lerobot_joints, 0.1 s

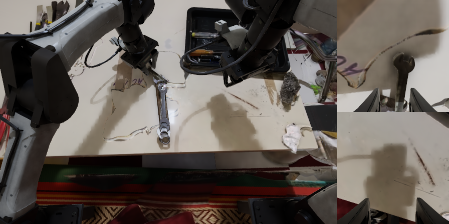R joints 24 106 94 -77 0 -1, 321 -180 146, 3 1 -100, 41 -91 0, 46. L joints -28 149 138 -76 15 -75, 434 48 36, -7 -25 -97, 73 -67 12, 30. Camera 59 2 557, 39 -2 -92, -3 -100 1
{"right_j1.pos": 23.6, "right_j2.pos": 105.8, "right_j3.pos": 94.2, "right_j4.pos": -76.8, "right_j5.pos": -0.1, "right_j6.pos": -0.6, "right_grip.pos": 47, "left_j1.pos": -27.5, "left_j2.pos": 149.0, "left_j3.pos": 138.0, "left_j4.pos": -75.9, "left_j5.pos": 14.5, "left_j6.pos": -74.7, "left_grip.pos": 31}

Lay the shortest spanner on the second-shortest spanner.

{"right_j1.pos": 23.6, "right_j2.pos": 105.8, "right_j3.pos": 94.2, "right_j4.pos": -76.8, "right_j5.pos": -0.1, "right_j6.pos": -0.6, "right_grip.pos": 47, "left_j1.pos": -27.6, "left_j2.pos": 148.9, "left_j3.pos": 139.8, "left_j4.pos": -76.0, "left_j5.pos": 14.5, "left_j6.pos": -71.2, "left_grip.pos": 32}
